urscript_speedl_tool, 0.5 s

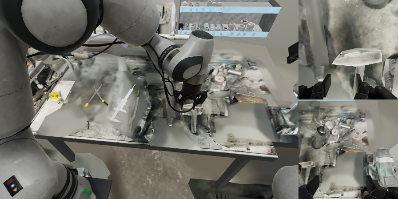R 435 312 404, 6 88 48, 99 1 -13, 89. L 150 616 491, 0 100 -1, 100 0 -9, 51. Camera 704, -3 75 66, 100 4 0

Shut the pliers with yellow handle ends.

speedl(in_tool([0.000, 0.000, 0.000, 0.00, 0.00, 0.00]), a=5) # right
rq_move(1) # right
speedl(in_tool([0.035, -0.143, 0.008, 0.01, 0.00, -0.07]), a=5) # left
rq_move(96) # left
